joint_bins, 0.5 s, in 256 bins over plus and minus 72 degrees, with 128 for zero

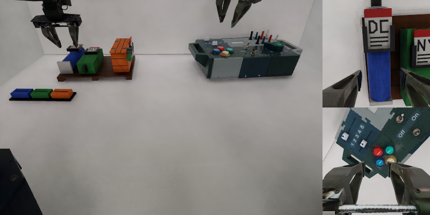R joints 11 34 -24 -2 67 62, 552 -186 181, 21 3 -98, -75 -64 -18, 40. L joints 9 48 -31 -4 61 10, 584 374 100, 20 -2 -98, 1 -100 2, 52. Camera -111 29 324, 80 1 -60, 0 -100 -1

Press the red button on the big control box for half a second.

done
